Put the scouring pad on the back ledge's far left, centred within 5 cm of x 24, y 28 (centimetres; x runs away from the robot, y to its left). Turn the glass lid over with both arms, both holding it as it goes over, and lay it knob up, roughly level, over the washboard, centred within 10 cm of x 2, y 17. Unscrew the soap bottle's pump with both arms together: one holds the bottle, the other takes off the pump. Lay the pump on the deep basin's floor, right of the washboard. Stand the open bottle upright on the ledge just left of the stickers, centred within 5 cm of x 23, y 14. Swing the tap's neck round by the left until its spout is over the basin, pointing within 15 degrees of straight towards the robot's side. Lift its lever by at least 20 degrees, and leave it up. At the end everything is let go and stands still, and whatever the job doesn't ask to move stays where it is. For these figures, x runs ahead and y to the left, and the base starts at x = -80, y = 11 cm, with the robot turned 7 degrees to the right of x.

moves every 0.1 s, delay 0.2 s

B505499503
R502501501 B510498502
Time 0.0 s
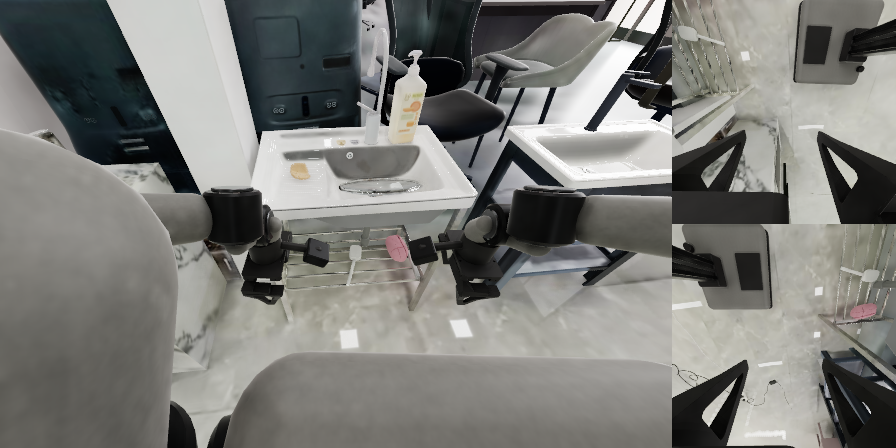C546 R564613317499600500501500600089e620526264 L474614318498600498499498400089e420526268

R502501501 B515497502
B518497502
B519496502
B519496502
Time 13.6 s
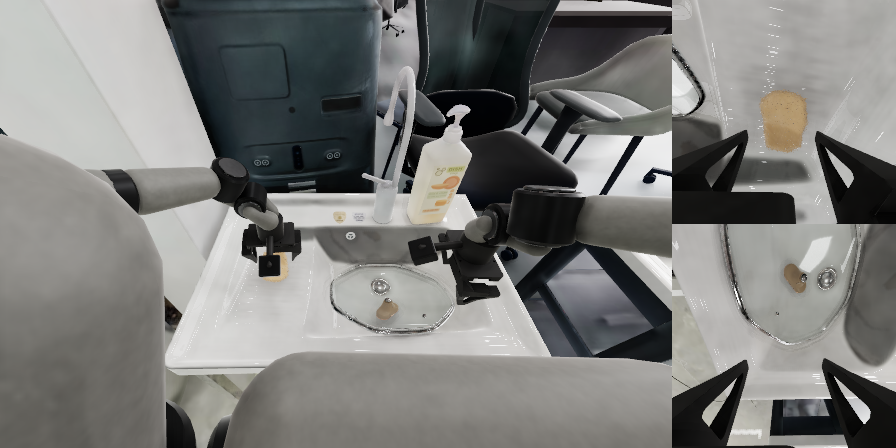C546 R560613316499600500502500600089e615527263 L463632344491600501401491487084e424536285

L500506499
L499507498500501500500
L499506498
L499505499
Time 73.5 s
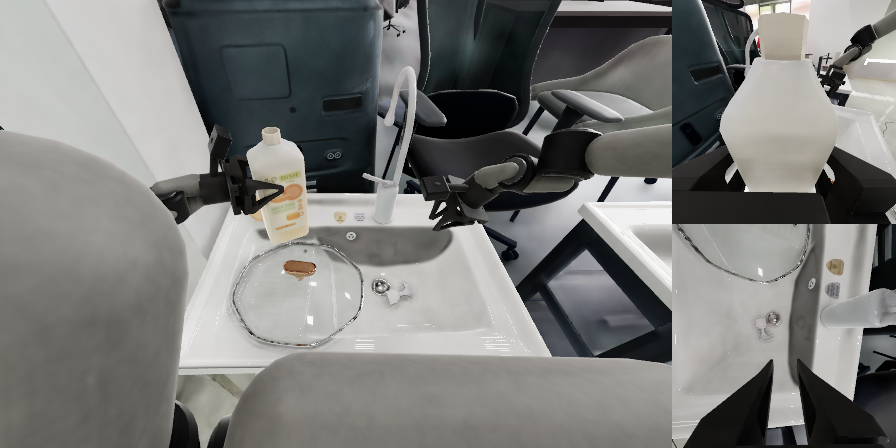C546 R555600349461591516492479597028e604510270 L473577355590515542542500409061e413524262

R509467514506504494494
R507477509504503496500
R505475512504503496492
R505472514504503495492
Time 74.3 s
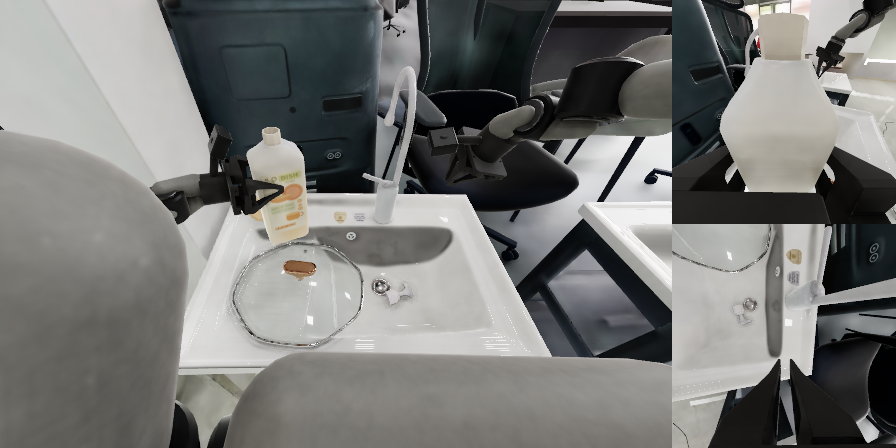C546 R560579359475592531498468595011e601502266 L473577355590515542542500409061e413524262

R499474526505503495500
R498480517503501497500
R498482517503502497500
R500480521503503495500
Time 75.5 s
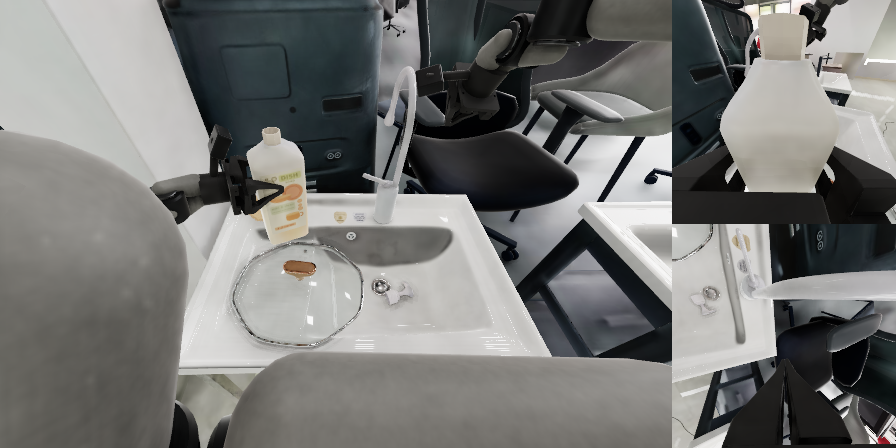C546 R560560381491590543501457590001e592499276 L473577355590515542542500409061e413524262

R500493506501501499500
R500496504
R501503502
R502501503499501498500
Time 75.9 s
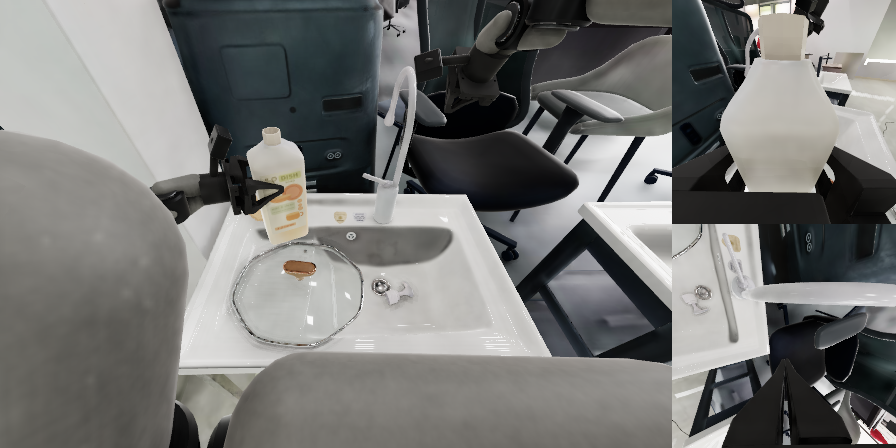C546 R559555383492589546501454589001e591499277 L473577355590515542542500409061e413524262

R501499503
R499499502
hold
hold
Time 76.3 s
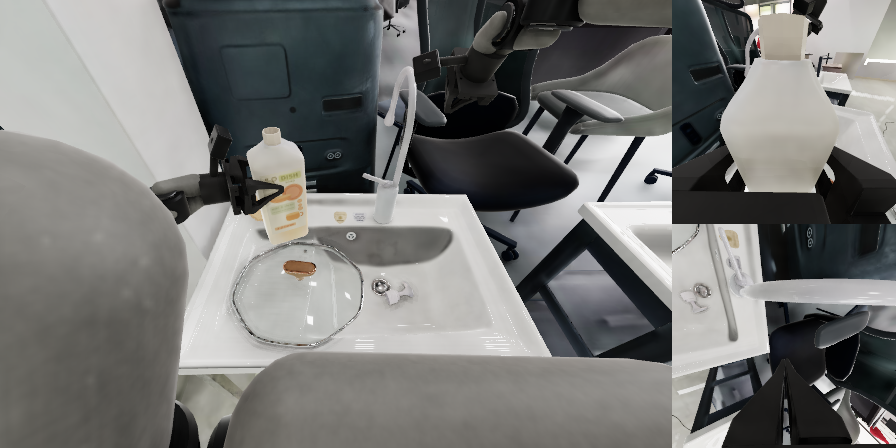C546 R559556385494589545501455589001e590499278 L473577355590515542542500409061e413524262

hold
hold
R498497504501501500500
R496494509
R487492518502501499496
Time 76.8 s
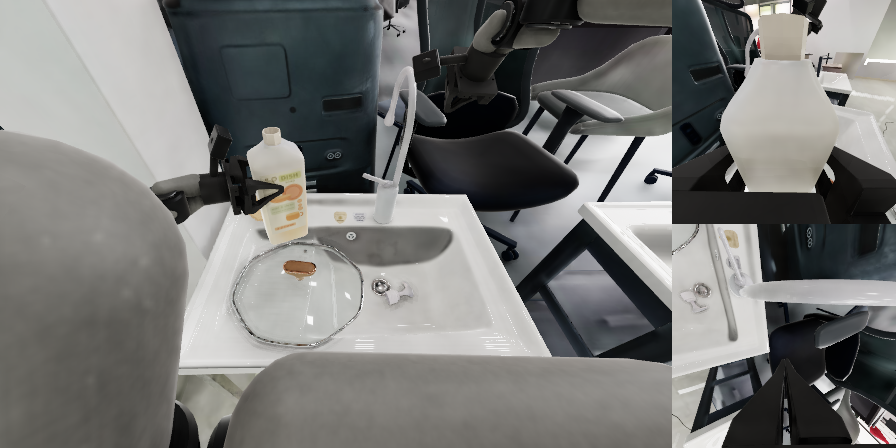C546 R560555385494589545501455589001e589499279 L473577355590515542542500409061e413524262

R479494524
R469498523
R465501521499498500500
R476503513
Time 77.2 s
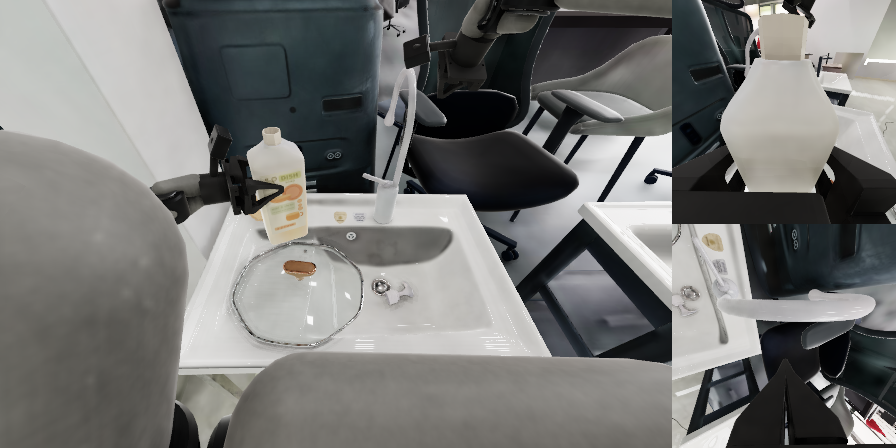C546 R554551394496588548502452588000e583500285 L473577355590515542542500409061e413524262

R478504507498496500500
R476503506498495501500
R470503505498493502500
R463504501497490502500
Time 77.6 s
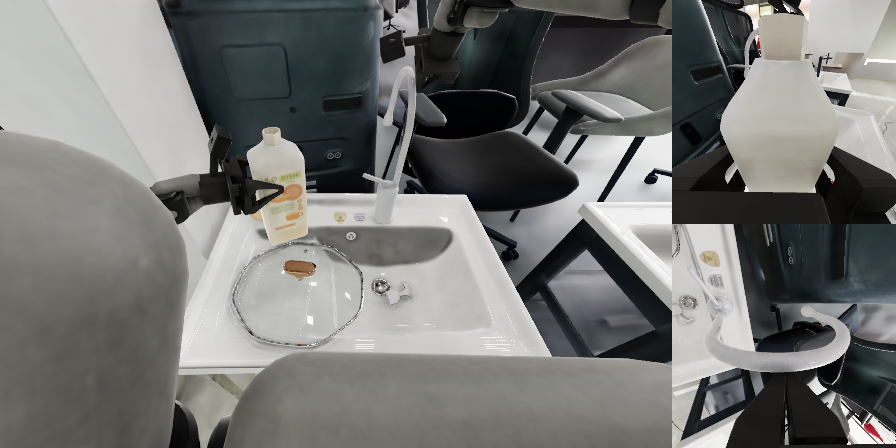C546 R546550399495588546501454589000e576502290 L473577355590515542542500409061e413524262

R461504496496489502500
R461504492496489502500
R464504486495489503500
R466505482494488503500
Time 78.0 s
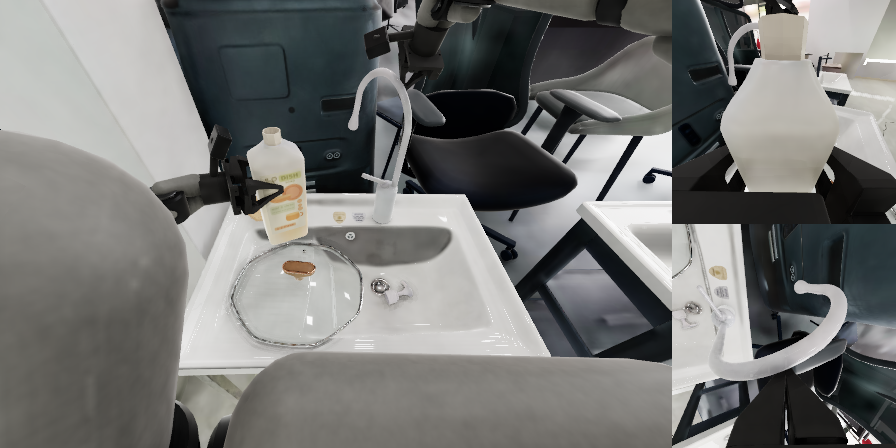C546 R535550400488590542492457590000e573503293 L473577355590515542542500409061e413524262

R469505477491488504500
R471505473489488504500
R476505470488489503500
R481505469488489501500
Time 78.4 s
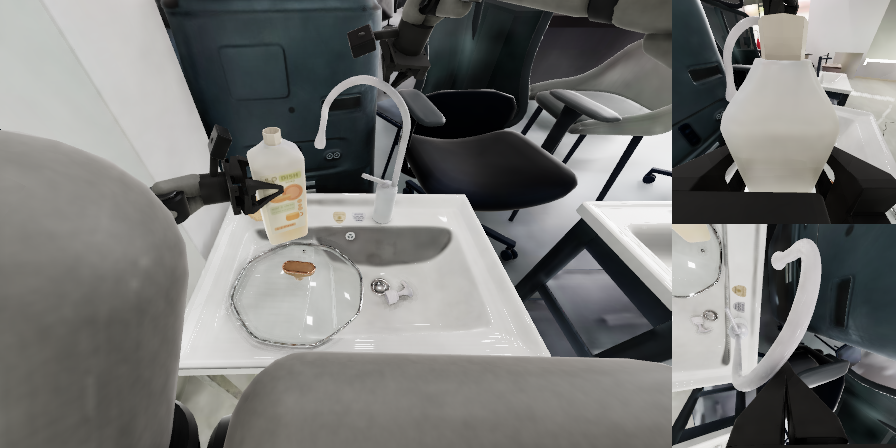C546 R526550393479593531482465592000e572503293 L473577355590515542542500409061e413524262

R486504467489489499500e507501498
R490503466490490498500e508499496
R497504467492491495500
R506504469493492493500
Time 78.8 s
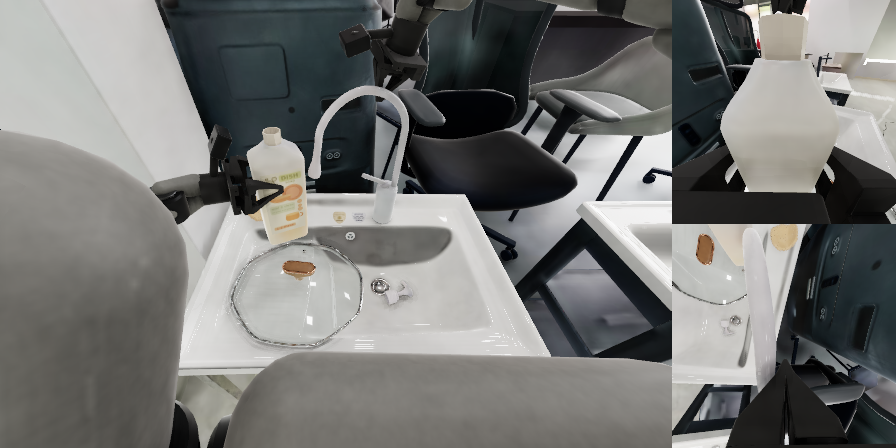C546 R521550382476596515470478593000e574502292 L473577355590515542542500409061e413524262

R512505470494492491500 L502502505
R515503472495493491500 L504503509500501500490
R517504476496493492500 L509507520500503500490
R518504479497494493500 L514510527500505500490
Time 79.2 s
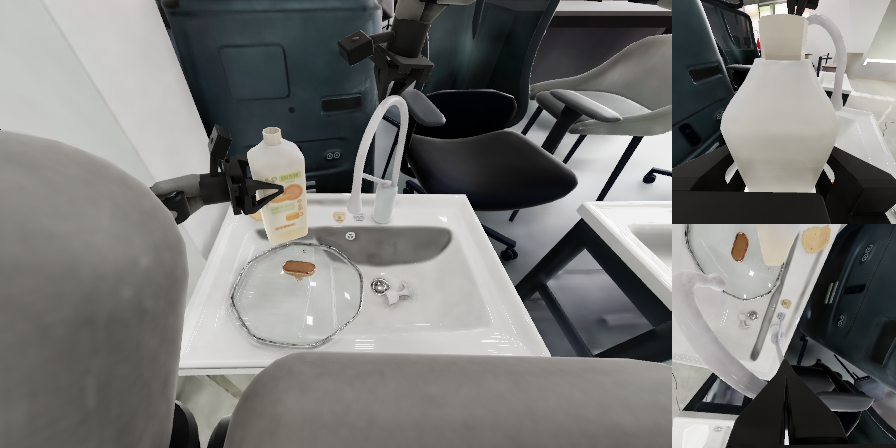C546 R525551372485599507460488591000e577499288 L473578356590515542542500409061e413526264

R514504487498496495500 L519513530499506499490
R512505491498498496500 L521516529498506500490
R507504494498499497500 L517515523499505500490
R505500495498499498500e495493496 L516514524500505500490
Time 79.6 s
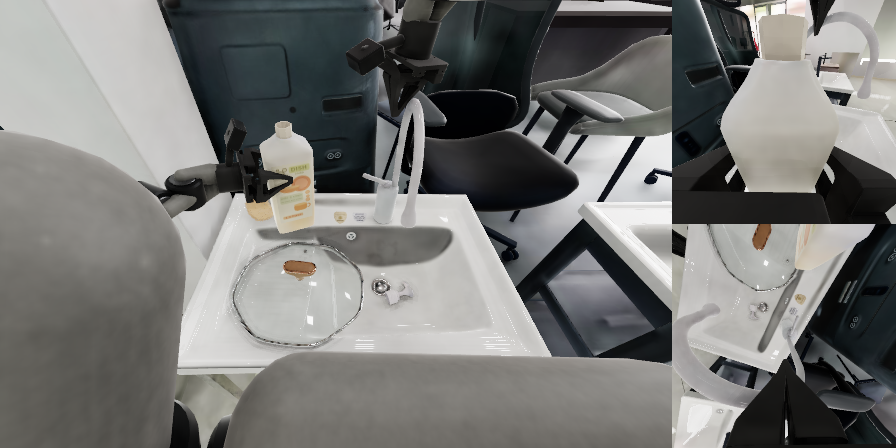C546 R528551367491599505454492588000e579497285 L478581368592515537537500407061e416533273

R503496497e493492496 L515515528499505500490
R502497499 L511512521
R498487500500500499514 L510512514
R496478499499499499506 L509514515
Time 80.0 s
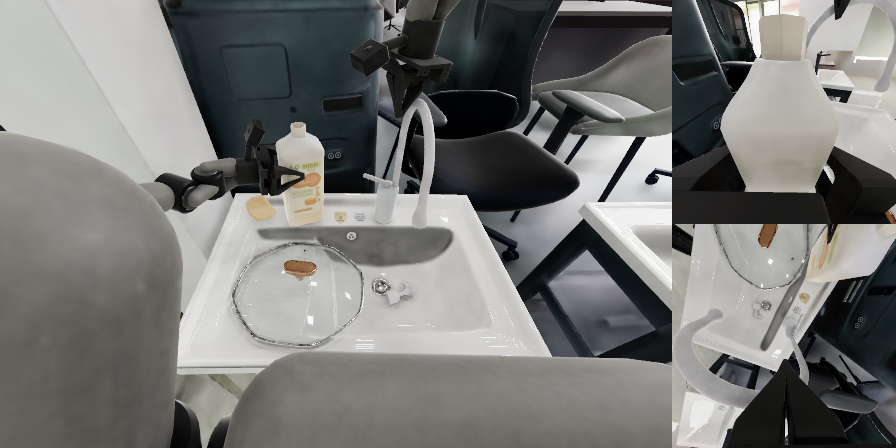C546 R530550366493600503453494588000e578495284 L482585378593515533533500406061e421541281

R504472497500499500509 L505516515
R514473494 L504515509
R528484489500500500522 L505511502
R536490487500501501519e517489476 L503508501
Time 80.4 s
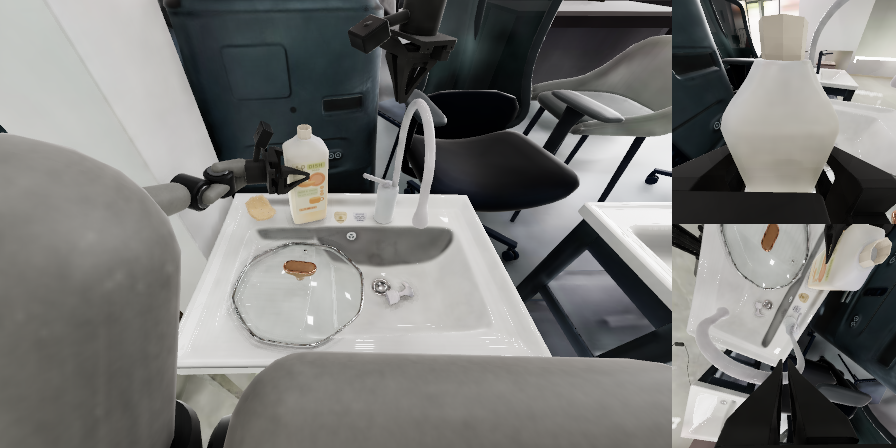C546 R531542365494600502452495588009e578493282 L484590382594515532532500405061e424546286

R535495485500500500511e515490476 L501508500
R534496487501501500522 L501509500
R533495487502501501521 L501509499
R535499485501501501512 L501510499
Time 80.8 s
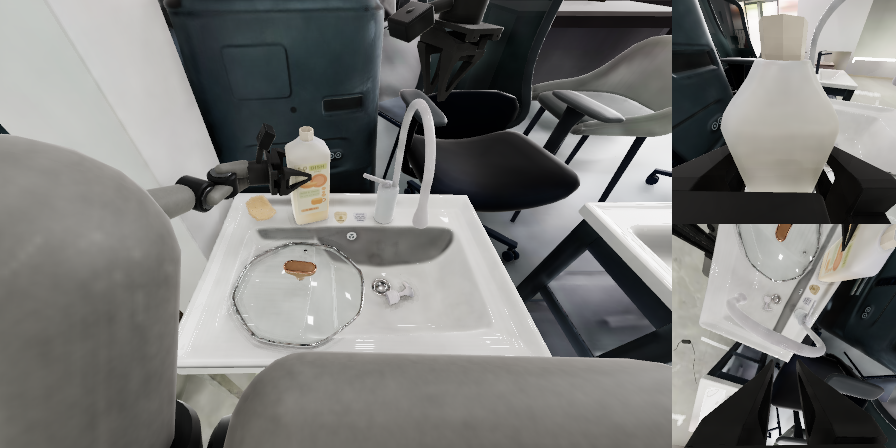C546 R544539359494600501453496588036e584490274 L485590383594514531532501405061e425547287

R524501490 L500510499
R522503488500503500517 L501510499
R523507483500504499517 L500510499
R528509481500505499510e509495474 L500510499
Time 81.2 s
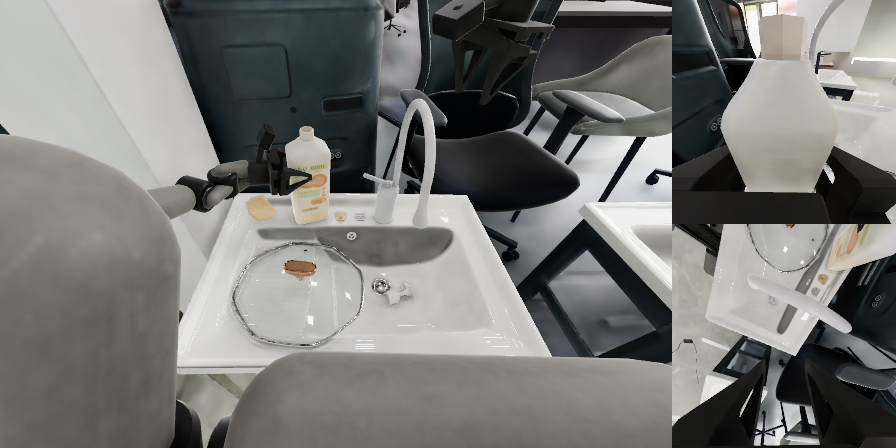C546 R555539354494600501455496589054e589489266 L485590383594514531531501405061e426547287

R529511481500509500515e508495473 L500509498
R523514479501511499514 L500509498
R519515479501511499509 L500510498
R513510486500507499500 L500509498
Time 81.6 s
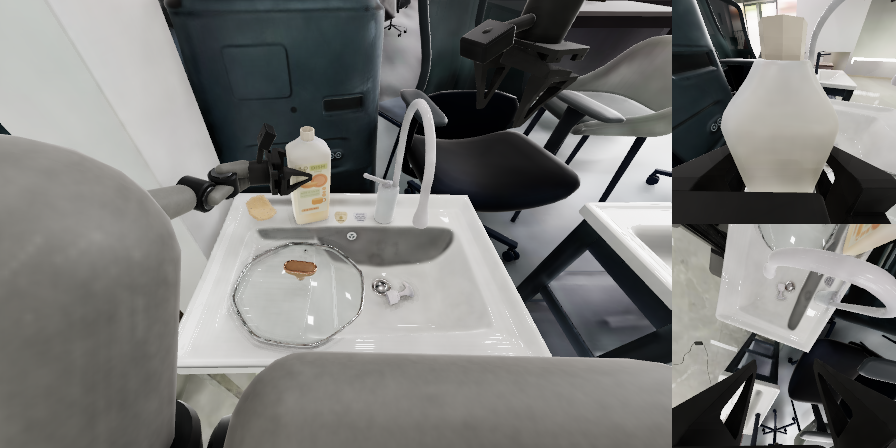C546 R566544345497600500465498594076e592488258 L485590383594513531531501405061e426548287

R511507489500506500510 L500509498
R509509489500506500510 L500508498
R509511488500506500506 L500508498
R509509491500506500500 L500508498
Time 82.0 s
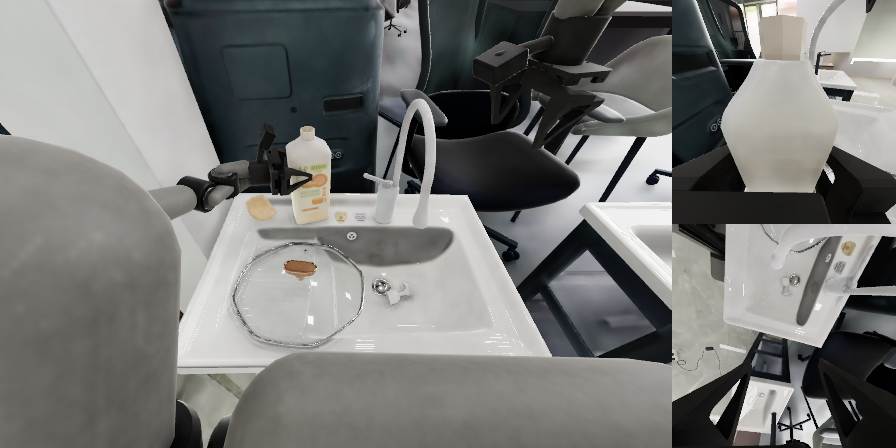C546 R570548340498600500474500596085e594487252 L485590383594513531531501405061e426548287

R506506493501504500500 L500508498
R504505494501503500500 L500507499
R504505495500503500500 L500507498
R503504496 L500508498
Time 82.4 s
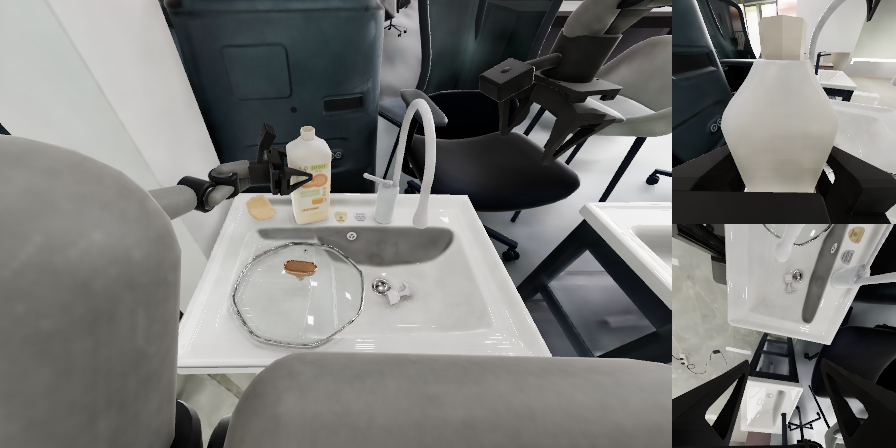C546 R573551337499600499480500598086e595487249 L485590383594513531531501405061e426548287

R503504496500502500500 L499507498
R503504496501503500500e497497494 L500506499
R503504496e496497494 L500506499
R502503497 L499506499
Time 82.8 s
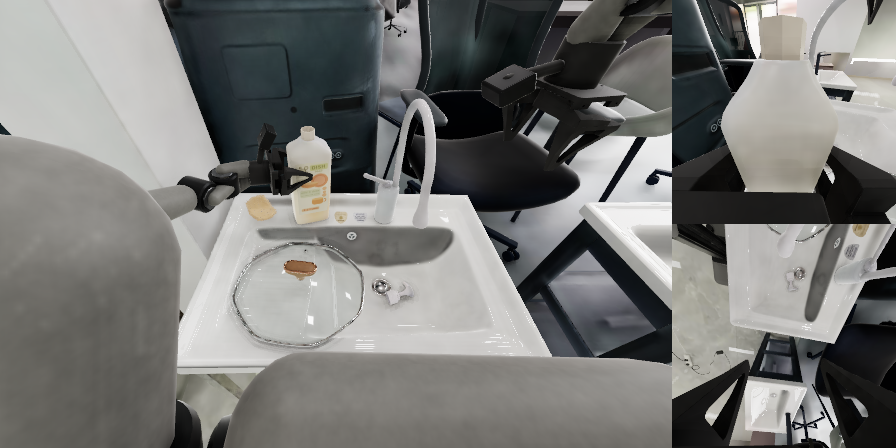C546 R574552335499600499483501599086e595487248 L486590383594513531531501405061e426548287

L499506499499500501530
L499506498499500501530
L499506498499501501527
L500505497499501500507
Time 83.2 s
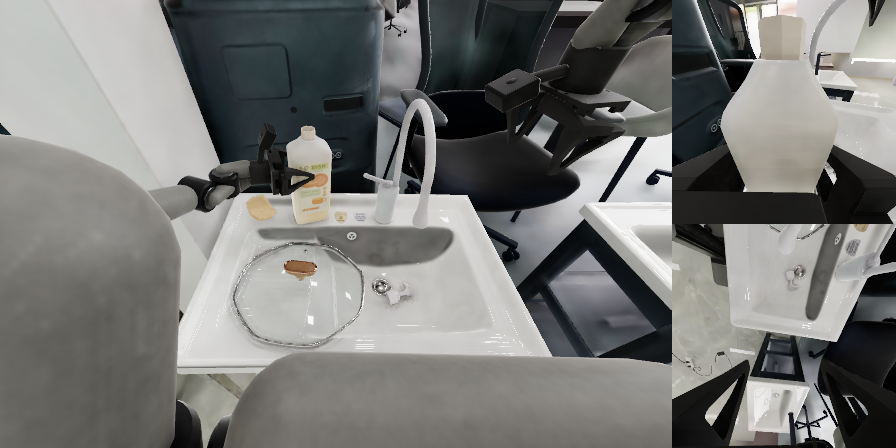C546 R575553334500600499484501599086e595487246 L486590383594513532532501405083e426548287

L500505497
L499503498
L500501498
hold
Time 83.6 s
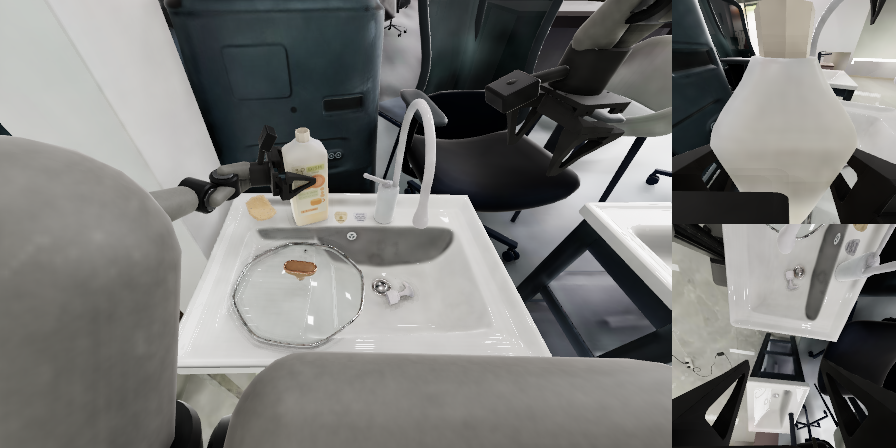C546 R575553334500600500484500599086e595487246 L486591383594513531532501405089e426548287

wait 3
L495500499499499503500
L491500497498497505500
L481501494496493510500
L473500493494491514500
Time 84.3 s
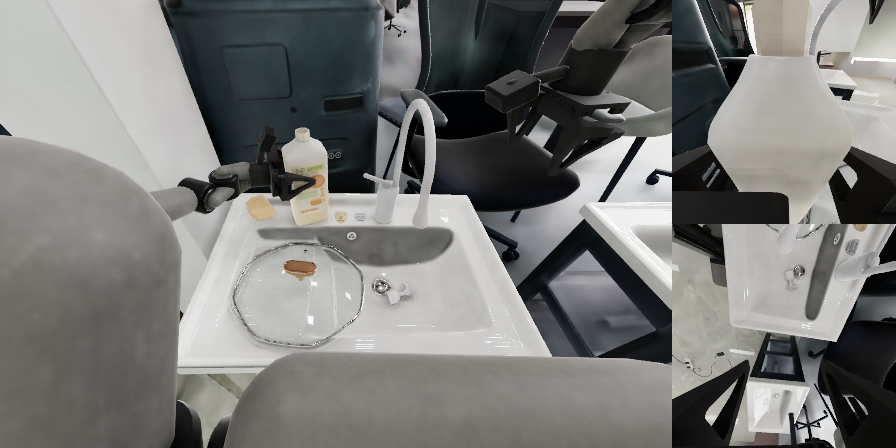C546 R575553334500600500484500599086e595487246 L484592382593516532532500405089e425546285

L469497493493489517500
L469494494493488517500
L474493491494490516500
L475495489495491515500
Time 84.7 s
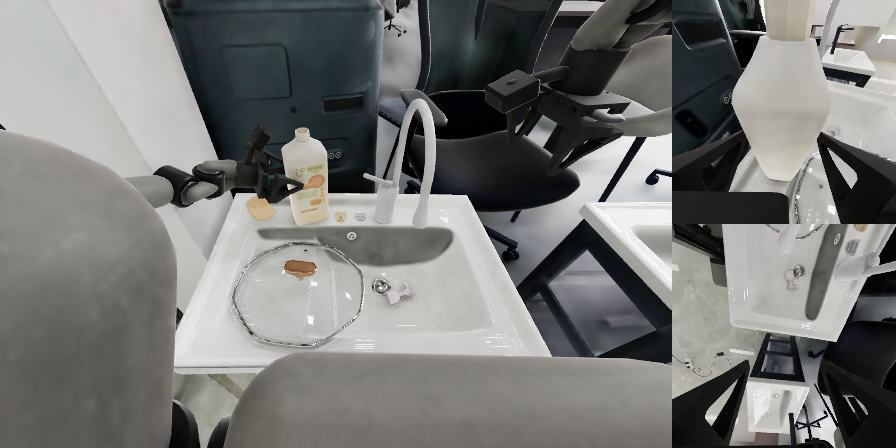C546 R575553334500600500484500599086e595487246 L475593379583538541545498411089e420535279

L482496478499494513496
L489497468503497511500
L493499470503499509500
L497498473506500508488
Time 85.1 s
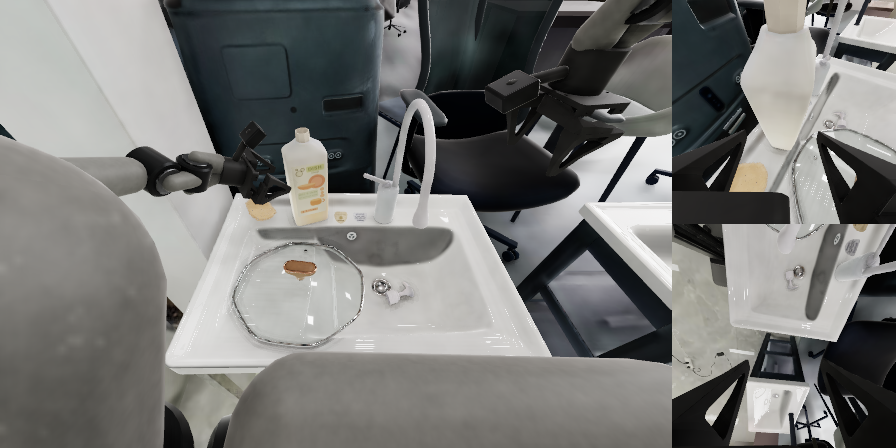C546 R575553334500600500484500599086e595487246 L469592370571552546552505415085e417524271

L503495471509502508488
L507497469508502507494
L515498480509502507473
L526496488512503508472
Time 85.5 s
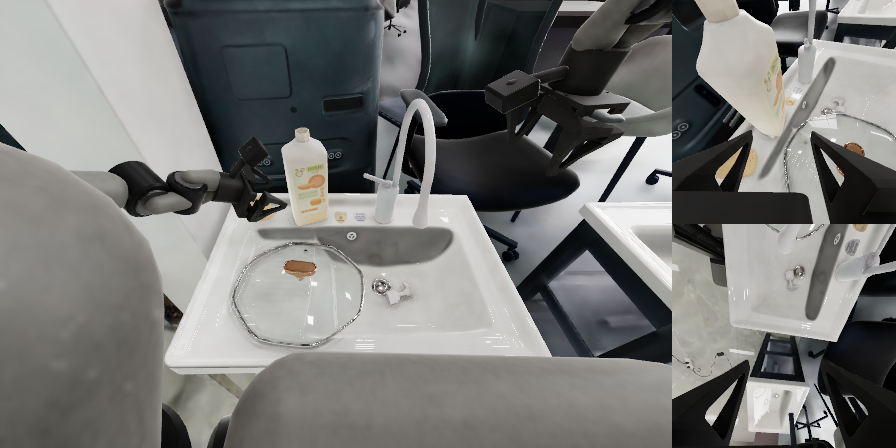C546 R575553334500600500484500599086e595487246 L469593357567556549549517414073e415519264

L530496491511504506484
L534498497510503506479
L534497504511502507479
L538497504510503506489
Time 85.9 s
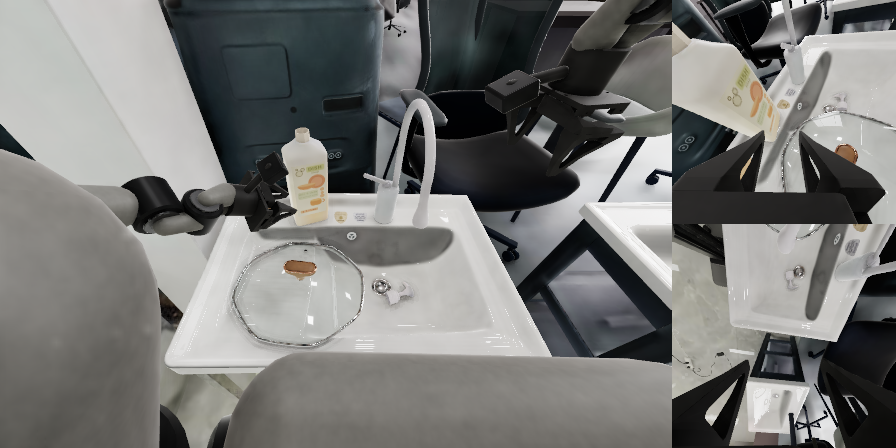C546 R575553334500600500484500599086e595487246 L478593354563554556544534417034e415518263

L537496508509502505491
L534496514508501506490
L536494517509501506494
L527493512507501504500e505512517
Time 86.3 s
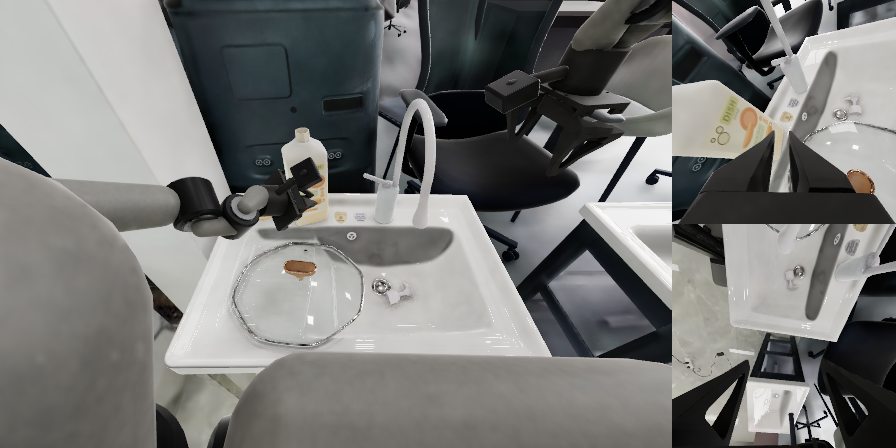C546 R575553334500600500484500599086e595487246 L492592357560552561539547421011e418521269

L525493515506501503496e505515517
L526498517506500504500
L533503518506500504500
L523499513505501502500
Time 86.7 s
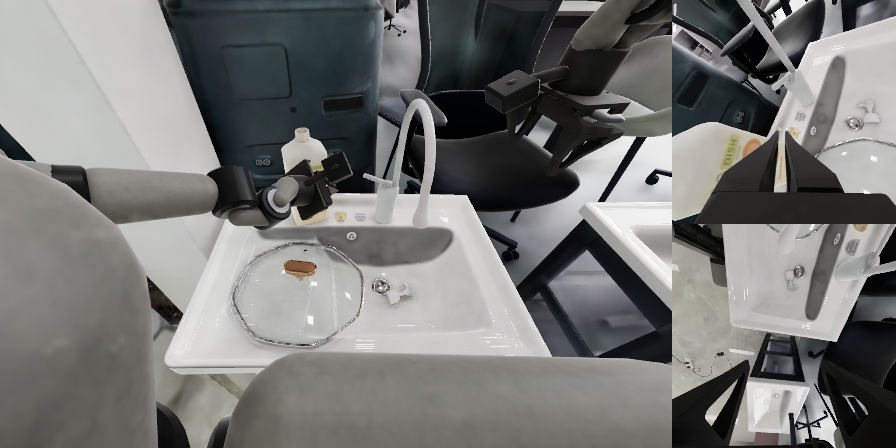C546 R575553334500600500484500599086e595487246 L503590362558549565535557425003e421526277

L519502517504500502496
L517510523503499502500
L523512526e516531522
L526514524e516533520
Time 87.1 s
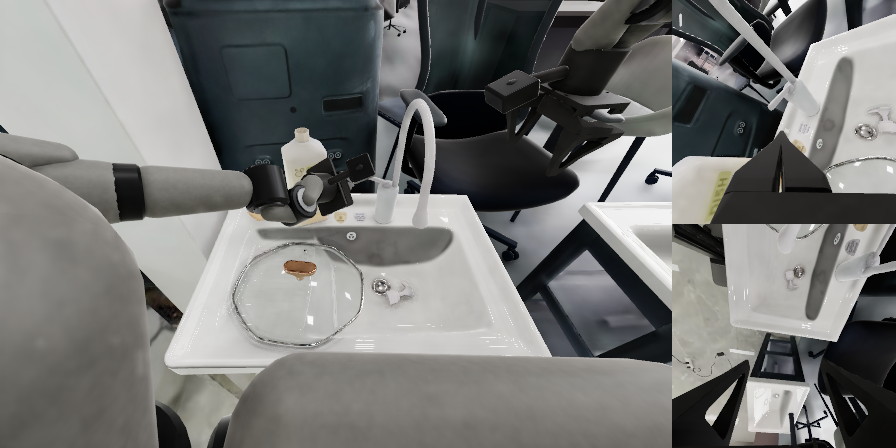C546 R575553334500600500484500599086e595487246 L512592369557547567533562429000e426533285

L522520524
L513516513
L512507509
L512502513
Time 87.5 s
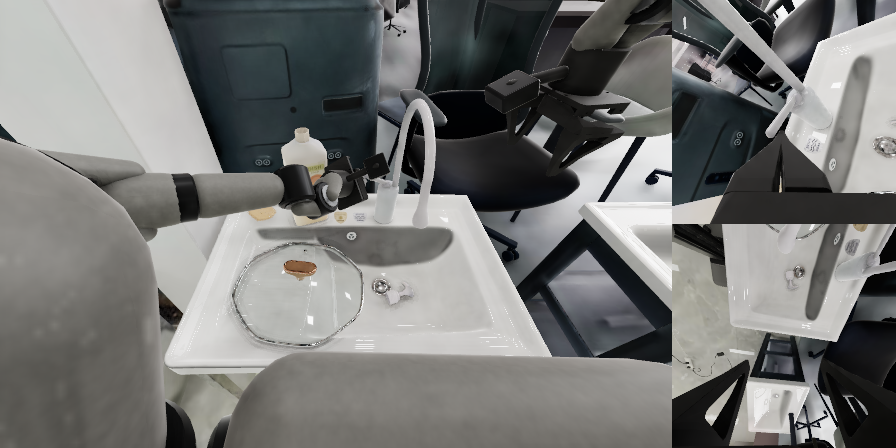C546 R575553334500600500484500599086e595487246 L520598377557547567533562429000e433542292

L511496513e508512506
L508491508e504509503
L506487506
L507486506
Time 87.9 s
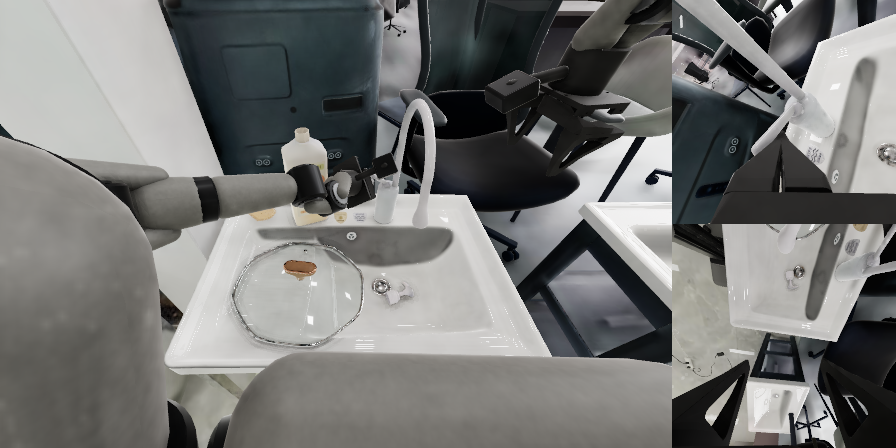C546 R575553334500600500484500599086e595487246 L524598380557548567533561428000e436545295

L509483507
L510482507
L508484506
L506487505
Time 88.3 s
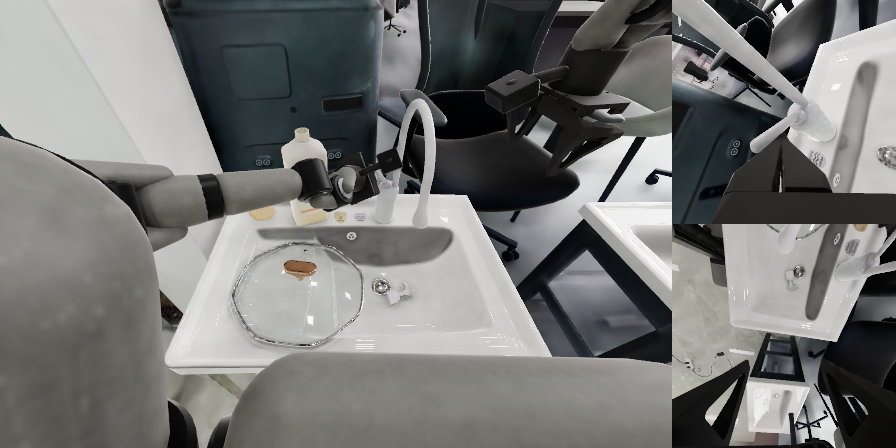C546 R575553334500600500484500599086e595487246 L526595381557548567532562428000e437546296

L505488504e501503501
L505488504e501504501
L502489502503500499500
L499490501503500499500
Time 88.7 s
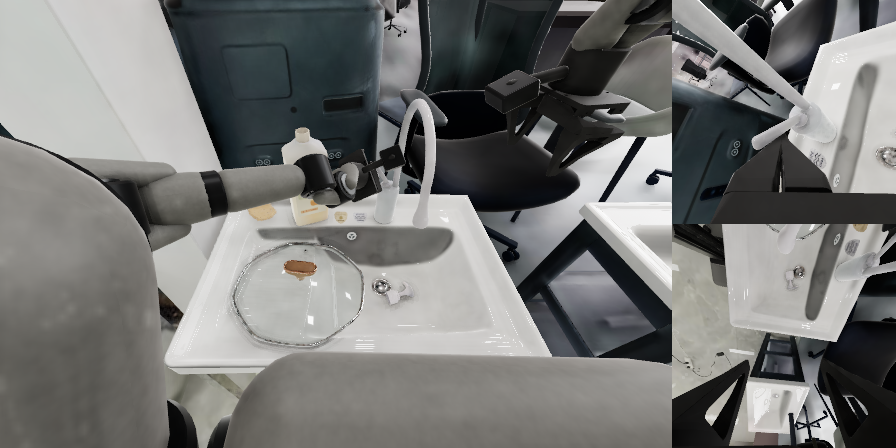C546 R575553334500600500484500599086e595487246 L526595381556550566533561427000e437546296

L491489494503500499514
L484489488502500499507
L479487481502500499515
L475486477501500500509e475488478
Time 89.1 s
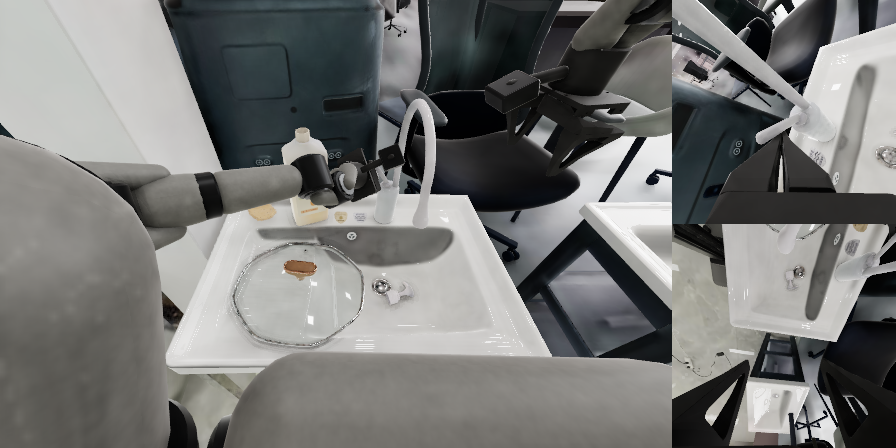C546 R575553334500600500484500599086e595487246 L524592379557547567532562429008e434545293

L478488478500500501507e477489479
L477493477500499501531
L476497474500498501531
L476498471500498500518
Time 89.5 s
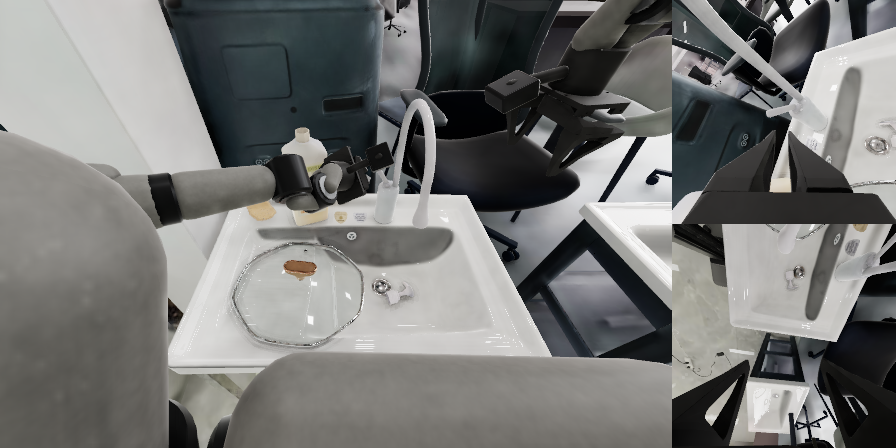C546 R575553334500600500484500599086e595487246 L517586370558546567532563429028e425540286

L480500472499499500535
L483499478500499500533
L487500482500499500520
L490499486
